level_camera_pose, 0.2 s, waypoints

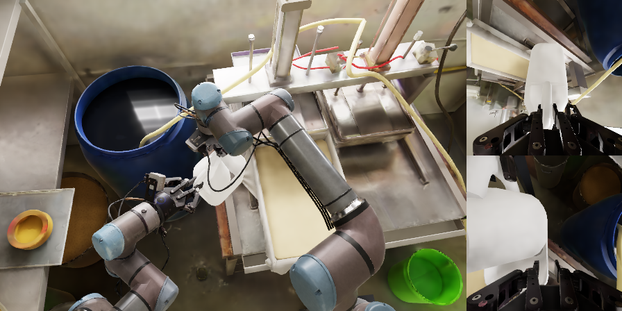R -60 912 481, 2 100 2, -74 0 67, 32. L -111 854 340, 61 42 67, -74 0 67, 21. Camera 1248, 0 89 45, 100 0 0
R485728370502600502426500567032 L472713335561542567426500567021

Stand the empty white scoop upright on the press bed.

R486725370502600502426500567032 L472713335561542567426500567000
